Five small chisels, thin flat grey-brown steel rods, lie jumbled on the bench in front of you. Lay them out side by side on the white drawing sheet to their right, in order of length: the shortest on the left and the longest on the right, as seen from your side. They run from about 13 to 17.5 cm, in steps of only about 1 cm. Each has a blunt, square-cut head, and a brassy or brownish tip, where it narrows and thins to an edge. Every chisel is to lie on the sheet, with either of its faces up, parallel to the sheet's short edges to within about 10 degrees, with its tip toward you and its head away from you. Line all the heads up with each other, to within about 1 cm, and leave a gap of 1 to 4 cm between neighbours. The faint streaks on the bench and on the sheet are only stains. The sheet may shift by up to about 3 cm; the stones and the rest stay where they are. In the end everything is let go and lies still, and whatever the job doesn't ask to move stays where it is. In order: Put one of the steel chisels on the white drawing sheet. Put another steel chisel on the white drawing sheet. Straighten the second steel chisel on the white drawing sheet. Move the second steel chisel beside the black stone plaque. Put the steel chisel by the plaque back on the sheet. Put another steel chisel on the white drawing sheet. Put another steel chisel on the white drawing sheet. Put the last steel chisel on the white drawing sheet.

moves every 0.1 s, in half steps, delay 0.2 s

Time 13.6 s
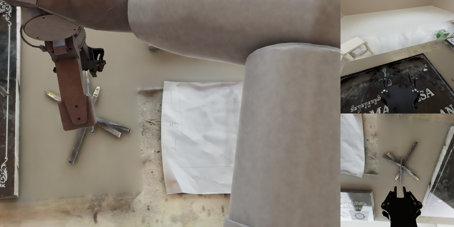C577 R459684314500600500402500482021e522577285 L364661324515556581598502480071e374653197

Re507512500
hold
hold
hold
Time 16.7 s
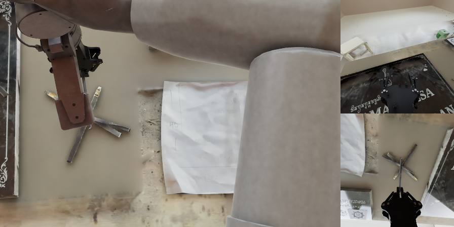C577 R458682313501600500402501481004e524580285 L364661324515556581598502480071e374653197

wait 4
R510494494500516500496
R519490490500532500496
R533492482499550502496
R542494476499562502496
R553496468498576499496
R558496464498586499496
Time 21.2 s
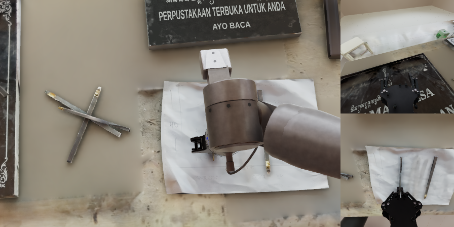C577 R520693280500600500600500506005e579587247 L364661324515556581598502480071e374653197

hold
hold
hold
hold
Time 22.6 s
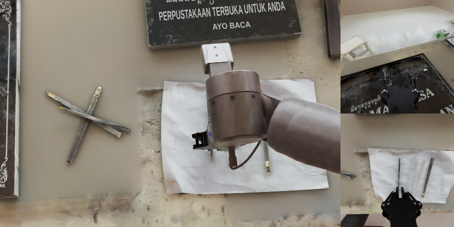C577 R521691282500600499600500506009e580586246 L364661324515556581598502480071e374653197

R498498515502500501491
R500498516502500501491e499510502
R502500517e499510502
R503502515
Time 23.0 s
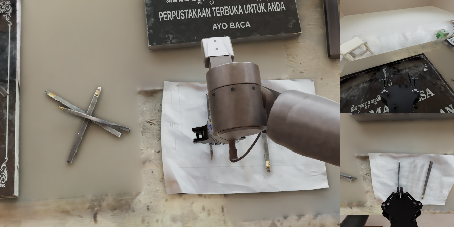C577 R520691285499600500600501506002e579586247 L364661324515556581598502480071e374653197

R501502514
R498504511
R498506503
R498508499
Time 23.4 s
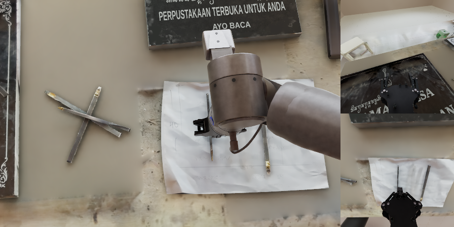C577 R521691288500600500600500506000e579587248 L364661324515556581598502480071e374653197

R500508500
R500508500
R500506500
R500506500
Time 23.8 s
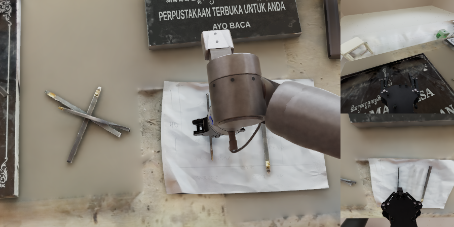C577 R521692288499600500600501506000e578587249 L364661324515556581598502480071e374653197

R500504500
R500504500e501512498
R500504500e502514497
R501504498
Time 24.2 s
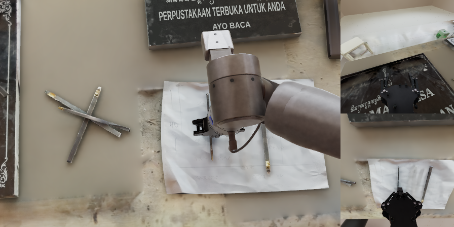C577 R521693288499600500600501506000e578588249 L364661324515556581598502480071e374653197

R501504498
hold
R500504500
R500504500
R500504500
R500504500
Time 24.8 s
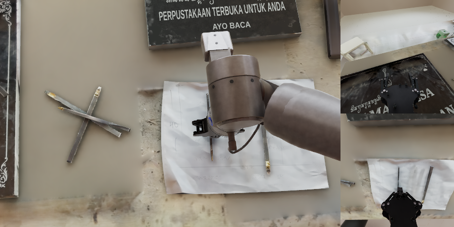C577 R521693288499600500600501506000e578589248 L364661324515556581598502480071e374653197

R500506500
R496506500
R500500500
R500500500
R500498500
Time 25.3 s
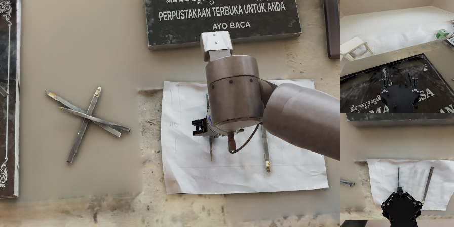C577 R520694288499600500600500506000e578589249 L364661324515556581598502480071e374653197

R500496500
hold
hold
hold
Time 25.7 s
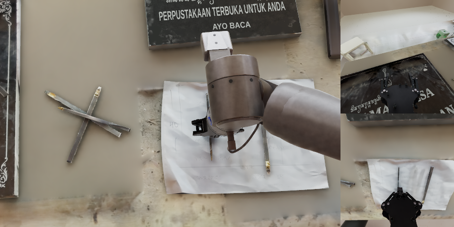C577 R521693288500600500600500506000e578589249 L364661324515556581598502480071e374653197

hold
hold
hold
R498502499
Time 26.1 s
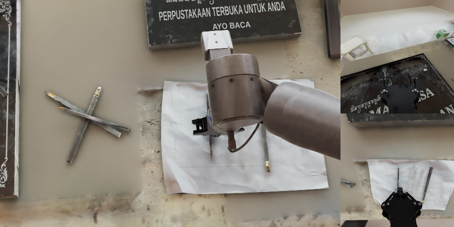C577 R521693288500600500600500506000e578589249 L364661324515556581598502480071e374653197

R498504499
R496502500
R494502499
R491502499
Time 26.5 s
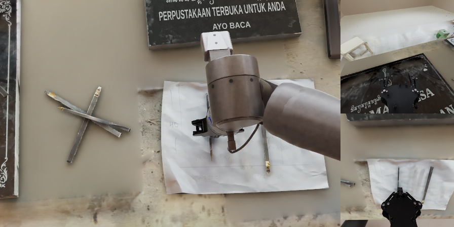C577 R520693288500600500600500506000e578589249 L364661324515556581598502480071e374653197

R489502498
R489502498
R489502498
R489500498
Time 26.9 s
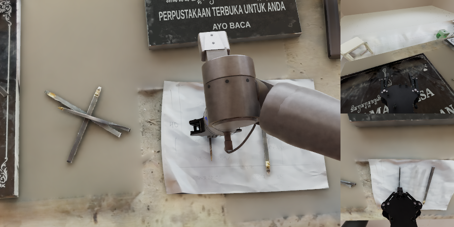C577 R519693288500600500600500506000e578590250 L364661324515556581598502480071e374653197

R489500498
R493500500
Re502510497
Re503510495
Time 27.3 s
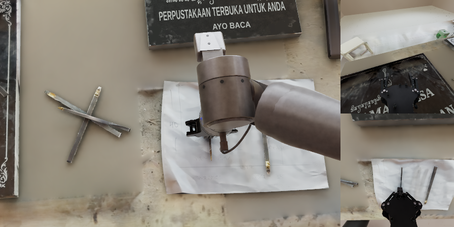C577 R518693288500600500600500506000e577590251 L364661324515556581598502480071e374653197

hold
hold
hold
hold
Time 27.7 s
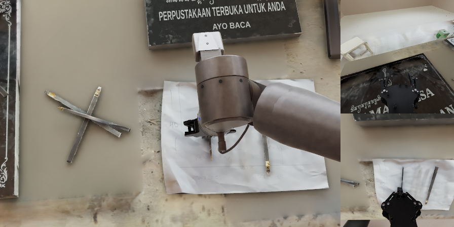C577 R517693288499600500600501506000e577591250 L364661324515556581598502480071e374653197

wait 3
R501502498
R501504498
hold
R500504500
R500500500
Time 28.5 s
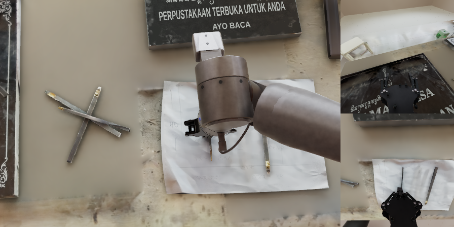C577 R517694288500600500600500506000e577591250 L364661324515556581598502480071e374653197

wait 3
R503502499
R506502501
R509502501
R511502502
R512502500
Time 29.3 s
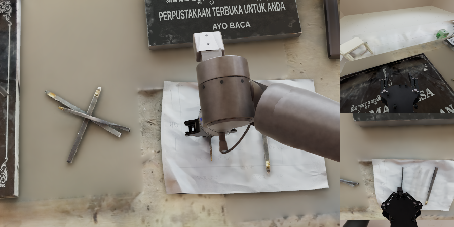C577 R517694288499600500600501506000e577591250 L364661324515556581598502480071e374653197

R513502501
R513502501
R512502500
R513502501
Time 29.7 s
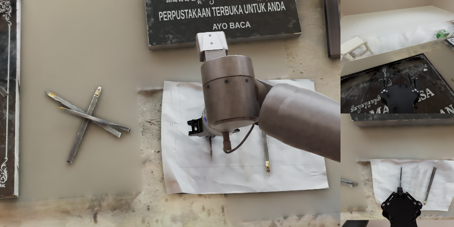C577 R519694288499600500600501506000e578591249 L364661324515556581598502480071e374653197

R513502501
R509502501
R507502500
R505502499
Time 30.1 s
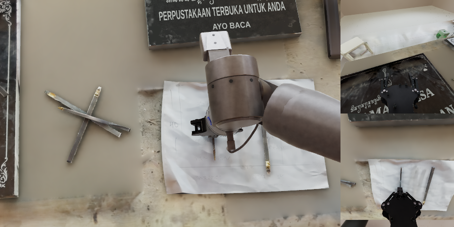C577 R520694288499600500600501506000e579591248 L364661324515556581598502480071e374653197

R504502500
R503502499
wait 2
R503496499
R503490499
R500488507501500498520
R494488515500500500520
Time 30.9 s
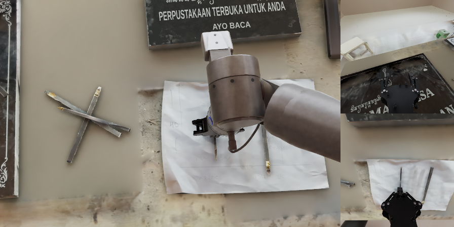C577 R521693288500600500600500506000e579591248 L364661324515556581598502480071e374653197

R491494520500498500516
R491496523
R490502513
R487504506
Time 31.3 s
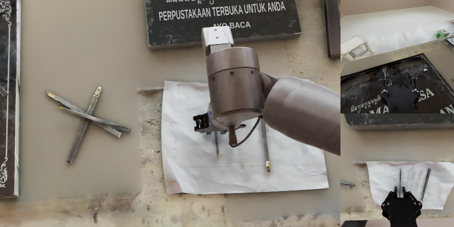C577 R521693290501600500600499506019e578590249 L364661324515556581598502480071e374653197

R487504502
R487504502
R487500502
R487498502
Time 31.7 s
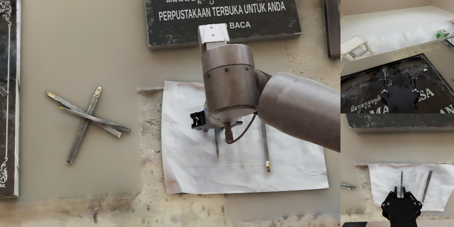C577 R520693291501600500600499506019e577591251 L364661324515556581598502480071e374653197

R487496499e501510498
R485496498e501510498
R483496497
R487496499
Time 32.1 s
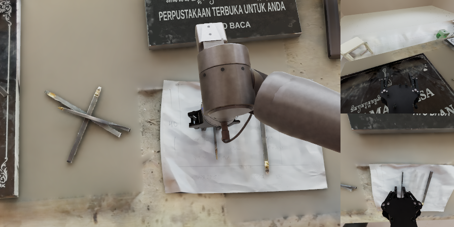C577 R519693292501600500600499506019e576592251 L364661324515556581598502480071e374653197

R486494501
R486492501
R484492500
R486490501
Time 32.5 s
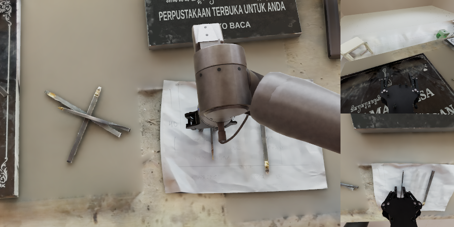C577 R518693291501600500600499506019e576592252 L364661324515556581598502480071e374653197

R487486502
R486480504
R488486505
R493492505
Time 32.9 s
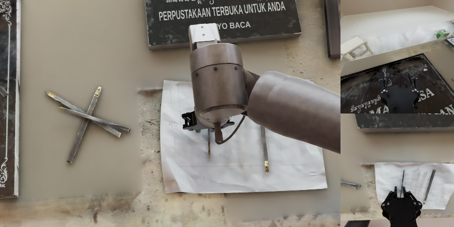C577 R516692290501600499600499506019e576592252 L364661324515556581598502480071e374653197

R494496503
R494496503
R494496503
R494496503
R495496501
R497498501
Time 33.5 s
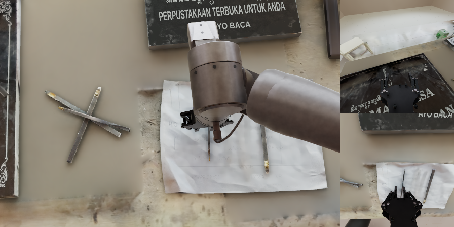C577 R516691291501600500600499506019e576592252 L364661324515556581598502480071e374653197

hold
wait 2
R509502501500504500500
R517506498500508500500
R517512498500506500500
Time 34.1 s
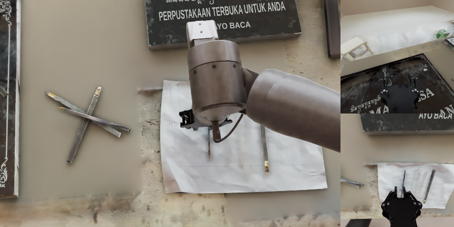C577 R515690291501600500600499506019e576592252 L364661324515556581598502480071e374653197

R513516498
R507516495
R505514496
R500510496
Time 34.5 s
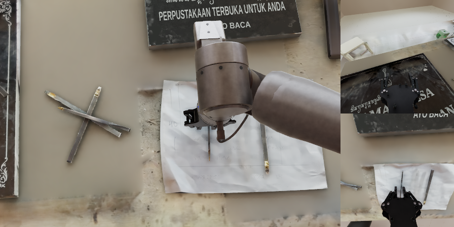C577 R517692292500600501600500503019e576592251 L364661324515556581598502480071e374653197

R498508496
R498506496
R498504496
R498502496
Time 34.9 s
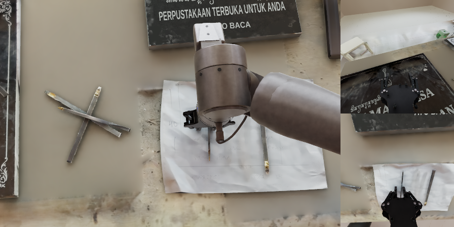C577 R517693291500600500600500503019e576592252 L364661324515556581598502480071e374653197

R498500496
R496500495
R495498497
R495498497
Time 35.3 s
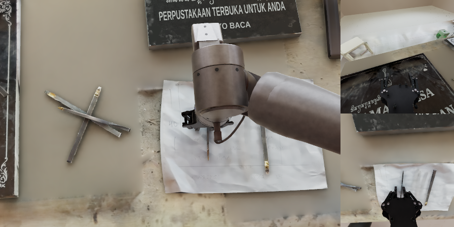C577 R516693291500600500600500503019e576592252 L364661324515556581598502480071e374653197

R496498500
R496496500
R496494500
R496488500
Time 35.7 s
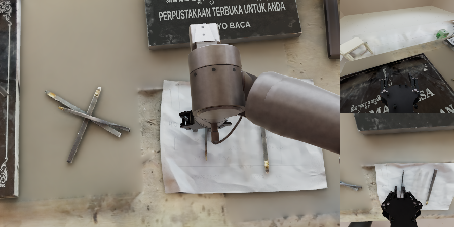C577 R515693291500600500600500503019e575592253 L364661324515556581598502480071e374653197

R496484500
R497490501
hold
hold
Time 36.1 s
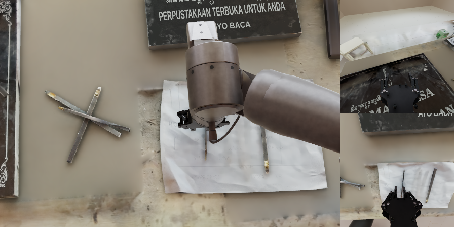C577 R514690291500600500600500503019e575592253 L364661324515556581598502480071e374653197

hold
R504504500
R507508500
R507512500
R506512497
R505510496
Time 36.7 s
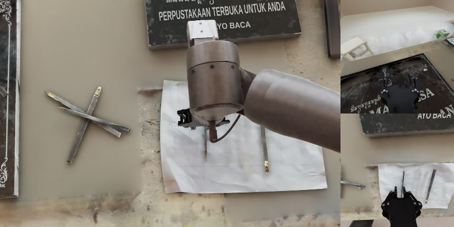C577 R514691291500600501600500503019e575592253 L364661324515556581598502480071e374653197

R502508497
R502508497
R502508497
R502506497
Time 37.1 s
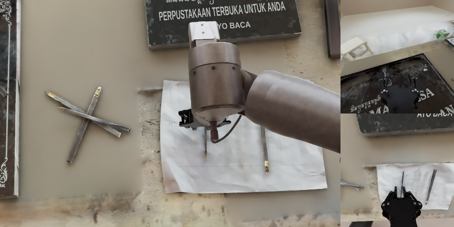C577 R515692291500600501600500503019e575592253 L364661324515556581598502480071e374653197

R502506497
R502506497
R502506497
R501506498
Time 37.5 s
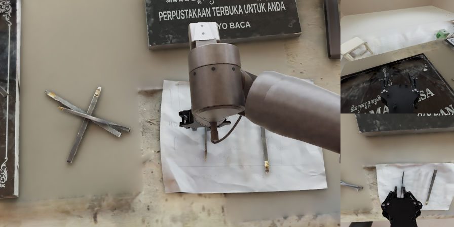C577 R515692291500600500600500503019e575592253 L364661324515556581598502480071e374653197

R500500500
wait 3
R502502501
R503502499
R504502500
R507502500
R507502500
R509502501
R512504500
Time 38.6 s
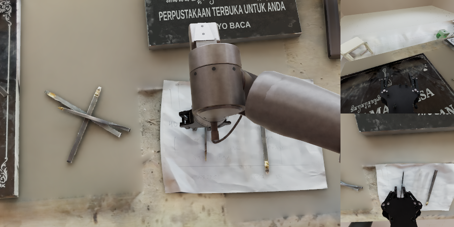C577 R515693291500600500600500503019e575593253 L364661324515556581598502480071e374653197

R509502501
R509500501
R509500501
R509494501
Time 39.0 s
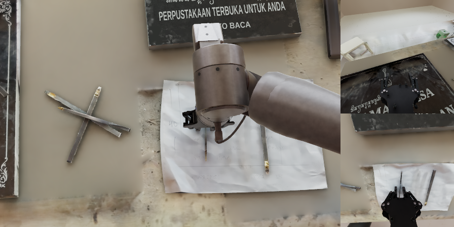C577 R517693291500600500600500503019e576592252 L364661324515556581598502480071e374653197

R509490501
R505486503
R501482503
R499486502
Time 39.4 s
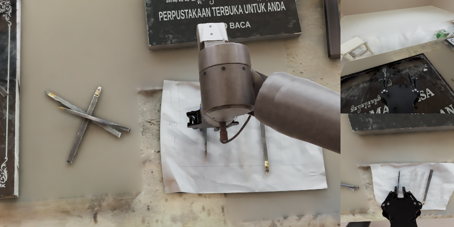C577 R519692291501600500600499503019e577592251 L364661324515556581598502480071e374653197

R498492503
hold
hold
hold
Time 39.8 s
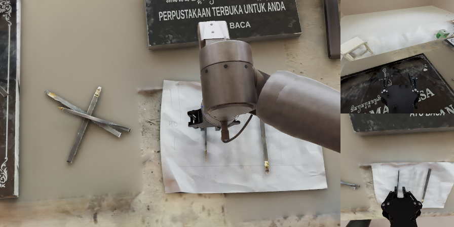C577 R519690291501600500600499503019e577591250 L364661324515556581598502480071e374653197

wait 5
R499500486
R498500471
R496502456502502501500
R496504444
R495512449497502501500
R496518463
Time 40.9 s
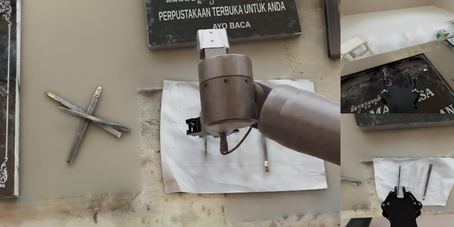C577 R518690286500600501600500502019e579591247 L364661324515556581598502480071e374653197

R499518481
R499518490
R500514496500502500492
R502512497500502500492
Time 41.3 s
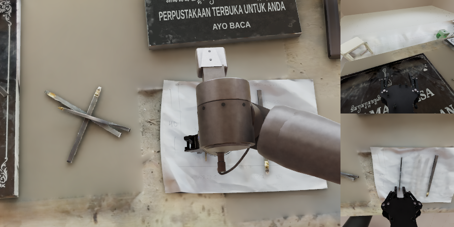C577 R517692280500600501600500502019e580592245 L364661324515556581598502480071e374653197

R501510498500500500490
R501508498500500500494
R499506497498500499490
R499506497498500499494
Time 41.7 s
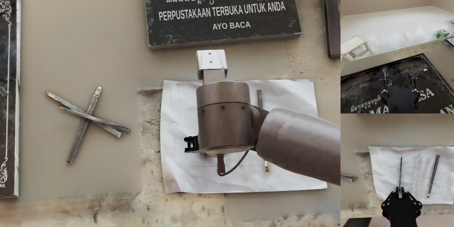C577 R517694280500600501600500501008e580592245 L364661324515556581598502480071e374653197

R501504498
R502504497
R502504497
R500496496
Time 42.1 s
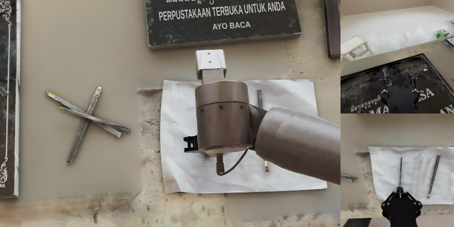C577 R517694280500600501600500502003e579592246 L364661324515556581598502480071e374653197

R499486497
R500472500
R499460509502498501497
R500458516
R500464521502496501497
R498478515
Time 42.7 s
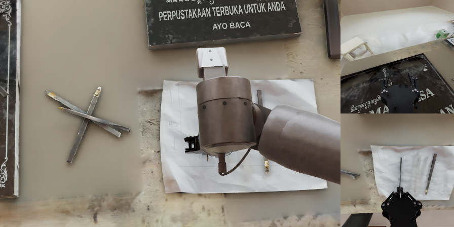C577 R517689279500600499600500502003e580591245 L364661324515556581598502480071e374653197

R498490511
R500496504
R500496504
R500496504
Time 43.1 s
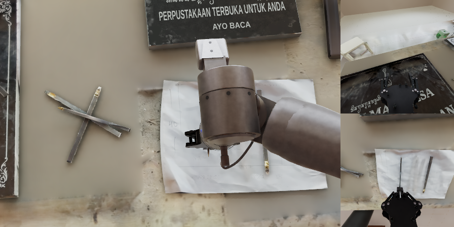C577 R517686281500600500600500503003e580590244 L364661324515556581598502480071e374653197

hold
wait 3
R499498513501500510497
R498498524501500519497
R502496545500504528497
